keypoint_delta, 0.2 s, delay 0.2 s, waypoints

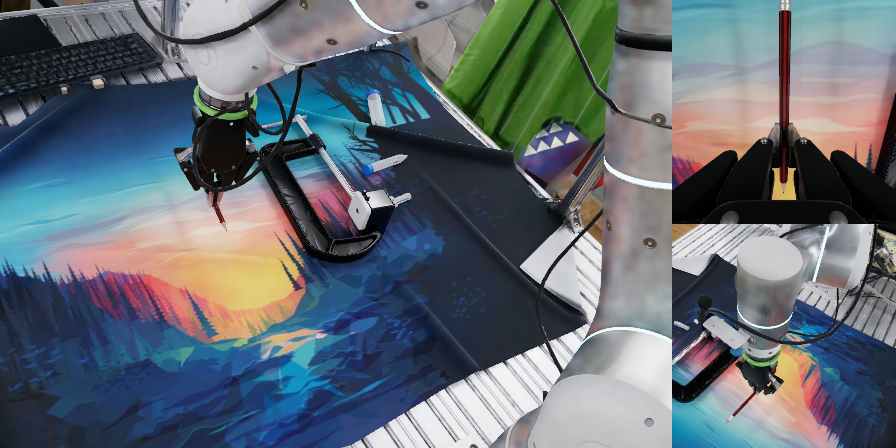R -29 747 733, 1 100 0, 90 0 44, 5. Camera 815, 16 71 68, 97 -22 0

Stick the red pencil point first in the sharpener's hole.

R553500488512501493487501506
